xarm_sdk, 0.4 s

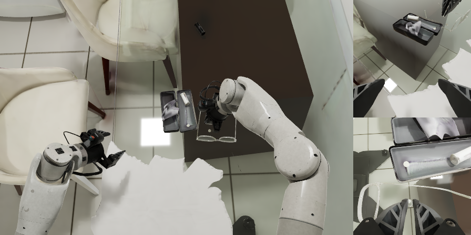R 549 -94 51, 3 34 -94, 100 -8 1, 10. L 448 242 115, 45 -54 -71, -77 -64 0, 82. Camera 72 13 1181, 40 1 -92, -3 -100 -2
right.set_servo_cartesian([548.6, -94.3, 51.5, 179.7, -19.8, 85.3])
right.set_gripper_position(100)
left.set_servo_cartesian([448.4, 241.6, 115.1, 179.9, -44.9, -50.2])
left.set_gripper_position(850)

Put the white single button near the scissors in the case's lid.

right.set_servo_cartesian([558.8, -33.4, 54.4, 180.1, -20.0, 55.8])
right.set_gripper_position(54)
left.set_servo_cartesian([448.4, 241.6, 115.1, 179.8, -44.8, -50.1])
